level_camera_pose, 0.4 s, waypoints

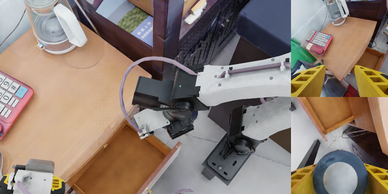R 62 811 286, -7 98 17, -43 -18 88, 63. L -199 612 93, -12 57 81, 96 27 -5, 49. Camera 833, 0 92 38, 100 0 0
R516703321493598517457482588063 L450653273488557581596527495049

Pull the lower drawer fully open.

R516703321493598517457482588022 L449652272485560579595531494050
